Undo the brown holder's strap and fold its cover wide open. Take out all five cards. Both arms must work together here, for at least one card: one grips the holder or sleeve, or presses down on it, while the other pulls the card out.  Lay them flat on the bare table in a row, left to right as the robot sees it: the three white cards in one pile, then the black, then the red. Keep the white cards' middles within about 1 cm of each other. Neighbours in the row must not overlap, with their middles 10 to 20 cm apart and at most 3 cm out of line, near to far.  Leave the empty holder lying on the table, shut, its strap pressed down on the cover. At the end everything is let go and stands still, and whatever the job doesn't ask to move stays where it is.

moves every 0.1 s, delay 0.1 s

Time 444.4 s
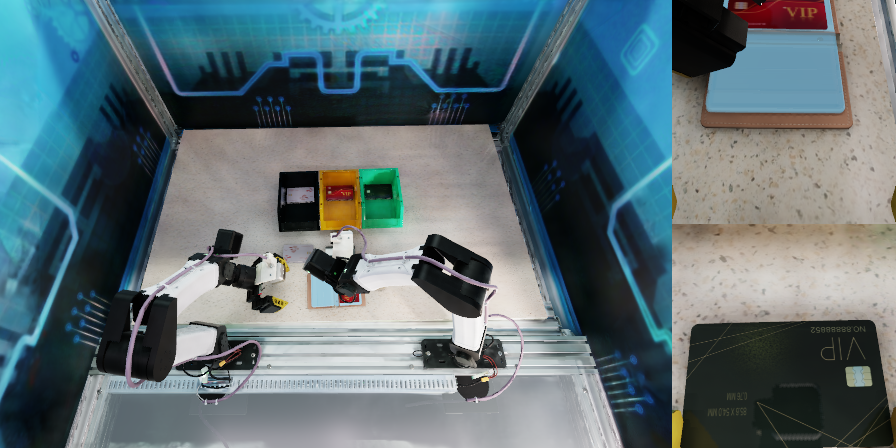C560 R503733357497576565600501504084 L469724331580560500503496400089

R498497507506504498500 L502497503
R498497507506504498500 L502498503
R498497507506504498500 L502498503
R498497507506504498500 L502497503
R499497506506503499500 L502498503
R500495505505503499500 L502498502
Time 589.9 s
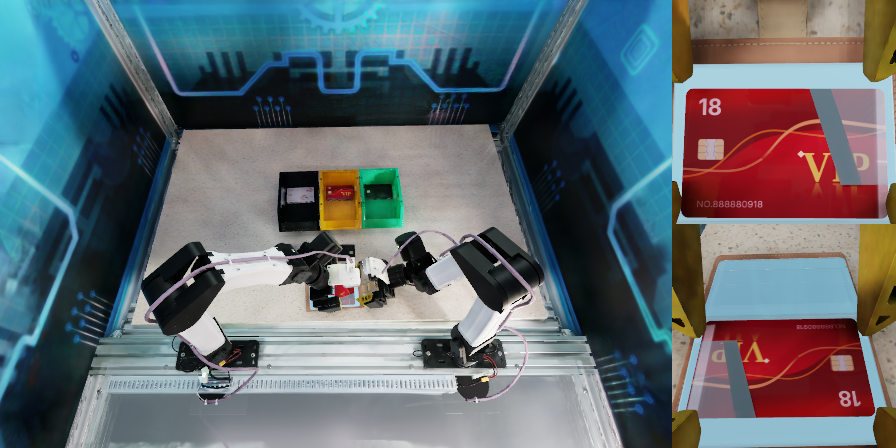C560 R513731334411545492492502600071 L501733332545589501505499400084

R502504500 L489499496
R502503500 L490499497
R502503500 L490500497
R502504500 L490499497
R502504500 L490499496
R502503500 L490499497
R502503500 L490499497
R502504500 L490499496
R502504500 L490499497
R502504500 L490500497
R502503500 L490499496
R502504500 L490500496
R502504500 L490500497
R502503500 L490499497
R502504500 L490500496
R502503500 L490499496
R502503500 L490500497
R502504500 L490500496
R502504500 L490500497
R502503500 L490500496
R502503500 L490500496
R502504500 L490499497
R502504500 L490500497
R502503500 L490499496
R502503500 L489499496
R502504500 L487499496
R502503500 L485499496
R502504500 L484499496
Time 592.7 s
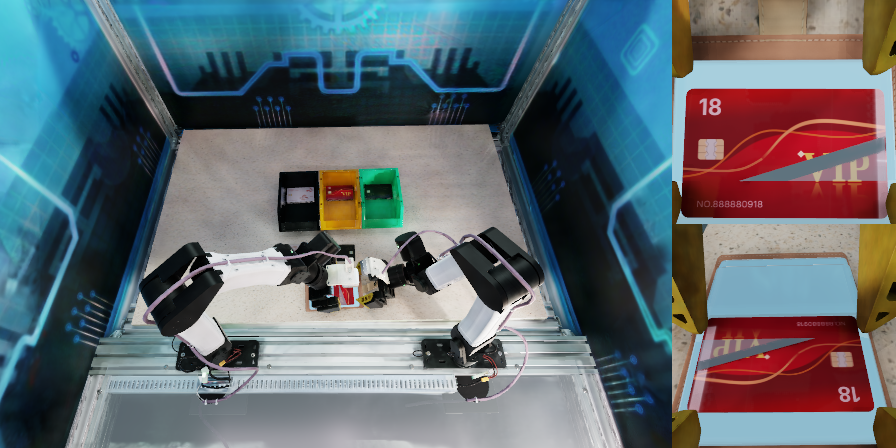C560 R513731334411545492492502600071 L501733332545589501505499400084

R502504500 L484499497
R502504501 L500500500500500500500
R502503501 L500500500
R502503501
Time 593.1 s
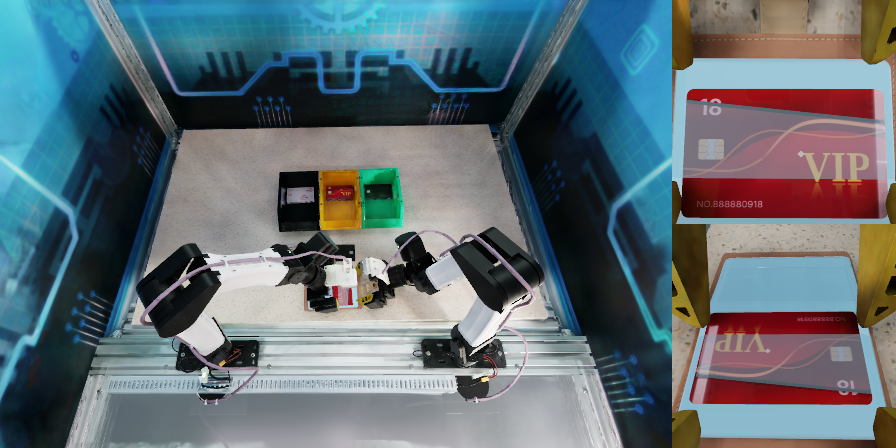C560 R513731333411545491492503600071 L500733332546589501504498400084

R502503501 L498500501
R501498500
R499493500500503499500
R498488498500503499500
R496483498502503500500
R496484500503502502500
R495485504504501503500
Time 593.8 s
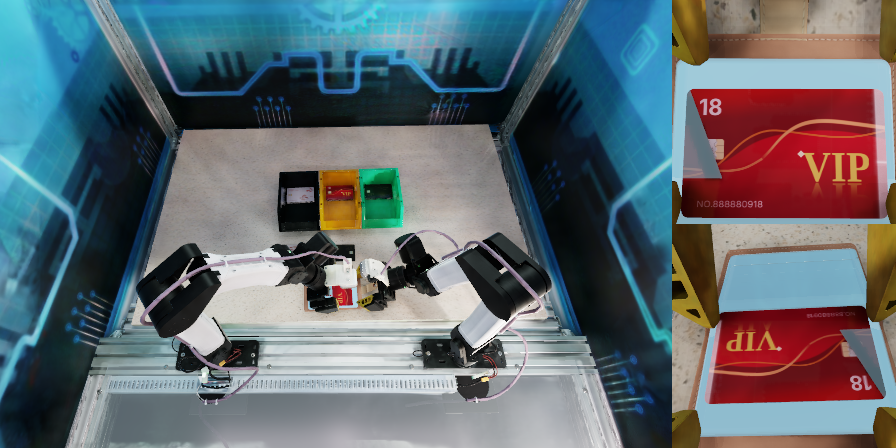C560 R514731331413549492495508600071 L500733332546589500504498400084

R495485507506501504500
R494485508506500505500
R494485508507500505500
R494485508507500505500
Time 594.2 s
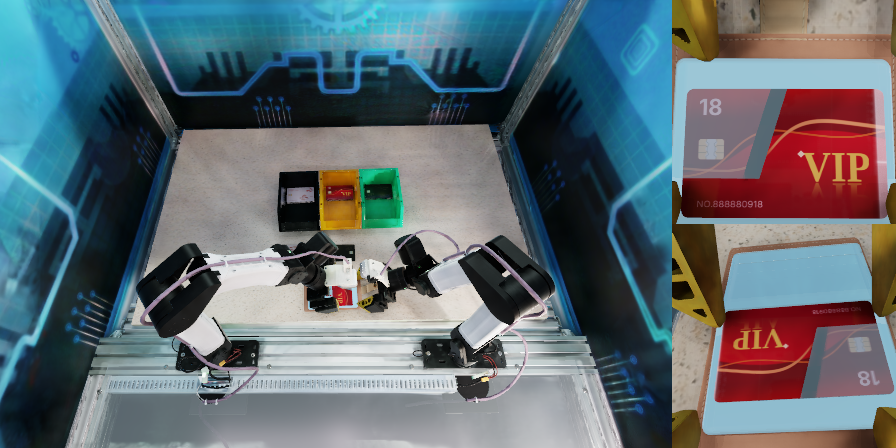C560 R514731331413549492496509599071 L500733332546589500504498400084

R494485508507500505500
R494485508507500505500
R494485508507500505500
R494485508507500505500
R494485508507500505500
R494486507508499505500
R495487507507499505500
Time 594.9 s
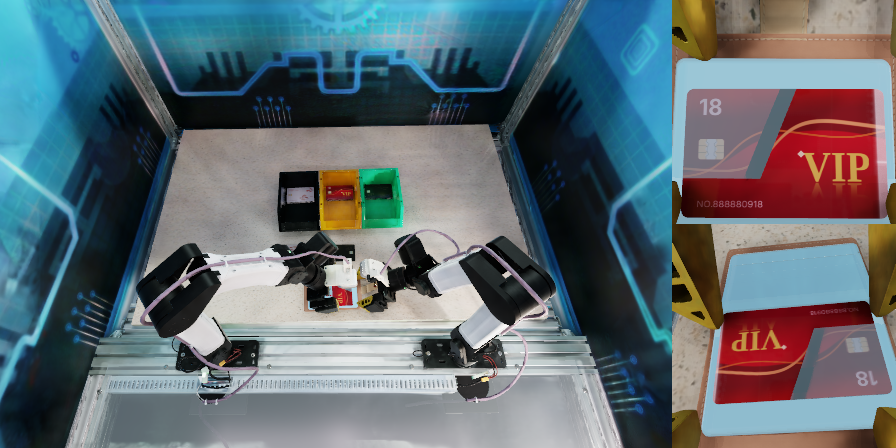C560 R514730331413549493497509600071 L500733332546589500504498400084

R495489506507499505500
R495490506506499504500
R495490506506499504500
R495489506506499504500
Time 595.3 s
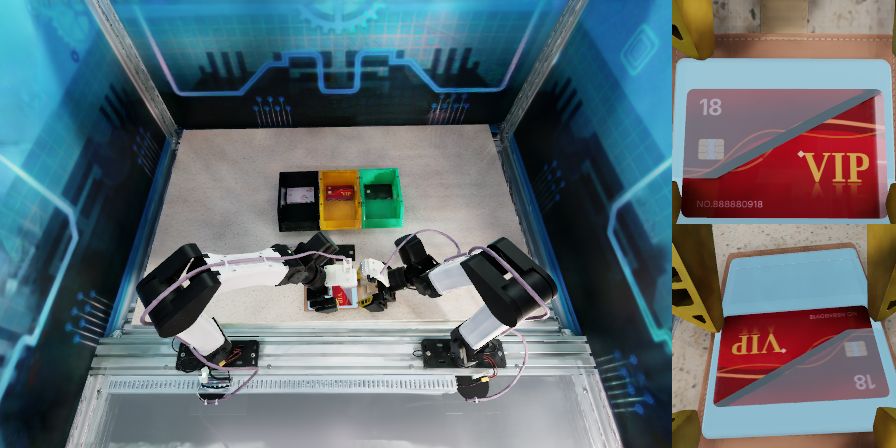C560 R514730331413549493497509600071 L500733332546589500504498400084

R495489507506499504500
R495489506506499504500
R495490506506499504500
R495490506506499504500
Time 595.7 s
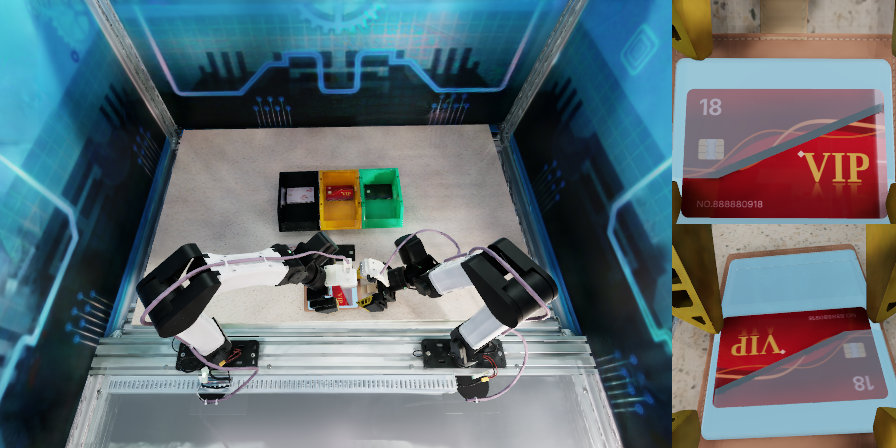C560 R514730331413549493497508600071 L500733332546589500504498400084

R496490506506499504500
R496490506506499504500
R496490506506498504500
R496491506506498504500
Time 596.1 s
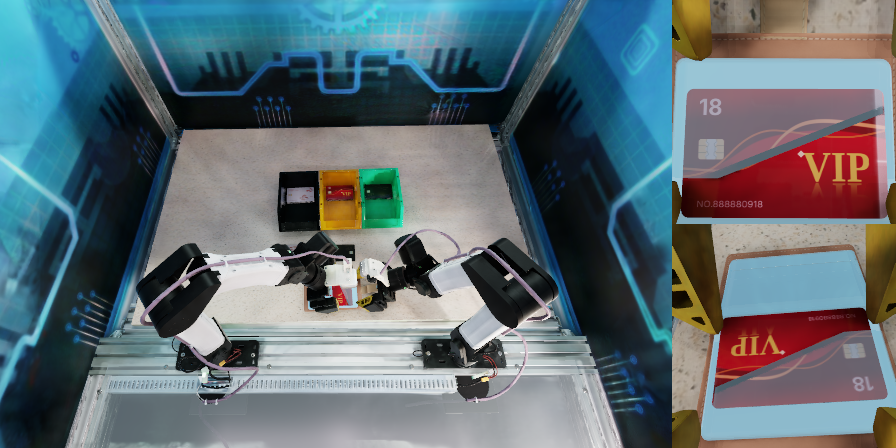C560 R514730331413549493497508600071 L500733332546589500504498400084

R496491506505499504500
R496491506505499504500
R496491506505499504500
R496491506506498504500
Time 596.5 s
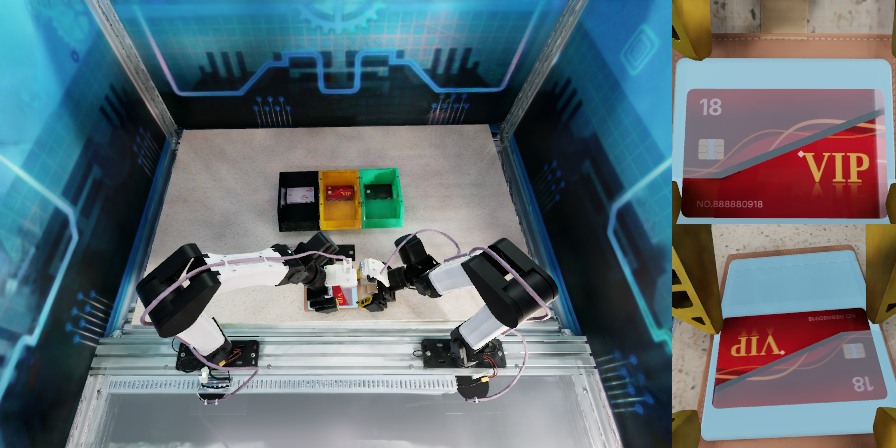C560 R514730331413549493497508600071 L500733332546589500504498400084

R496491506506498504500
R496491506505499504500
R496491506505499504500
R496491506505499504500
R496491506506498504500
R496491506506498504500
R496491506505499504500
R496491506505499504500
R496491506505499504500
R496491506506498504500
R496491506506498504500
R496490506505498504500
R496491506505499504500
R496491506505499504500
R496491506505499504500
R496491506506498504500
R496491506506498504500
R496491506505499504500
R496491506505499504500
R496491506505499504500
R496491506505498504500
R496491506505498504500
R496491505505499504500
R496491505505498504500
R496491505505499504500
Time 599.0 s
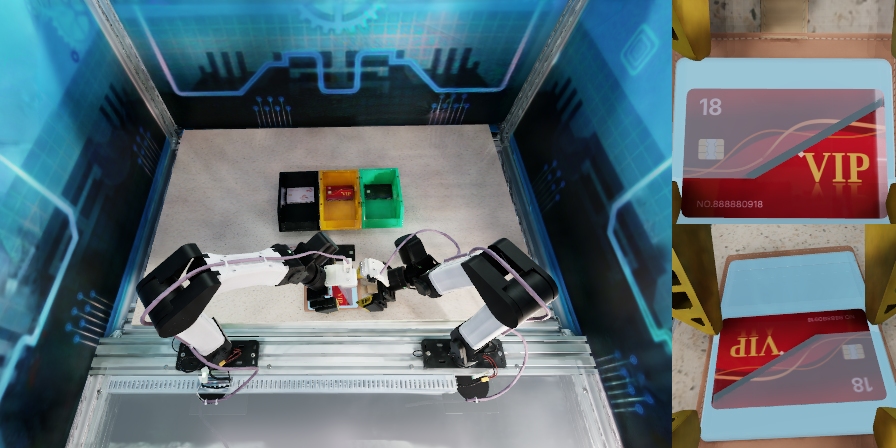C560 R514730331413549494497507600071 L500733332546589500504498400084

R496492505504499504500
R496492505504499504500
R497493504504498503500
R497493503504498503500
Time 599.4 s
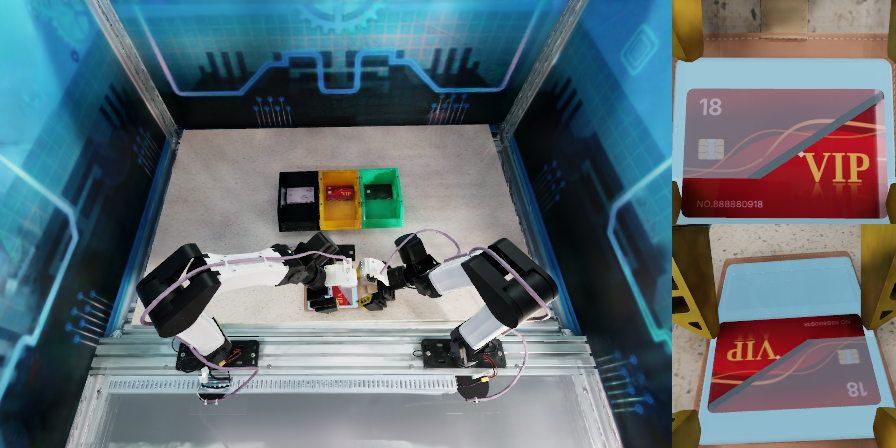C560 R513729332413548494497506600071 L500733332546589500504498400084

R497493503503499503500
R497493503503499503500 L500500500500500501500
R497493503503499503500 L499499500500500503500
R497493503503498503500 L499498501500500504500
R497493503503498503500 L499498502500499505500
R497494503503499503500 L499499501500499503500
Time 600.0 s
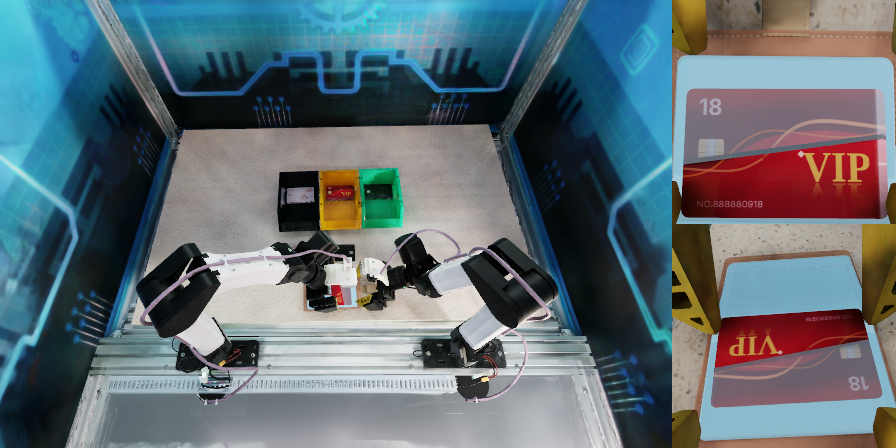C560 R513729332413548494497506600071 L499732332542591501506498400084

R497494503503499503500
R497494503503499503500 L502501500
R498494502503499503500 L502501500
R498495502502499502500 L503501500
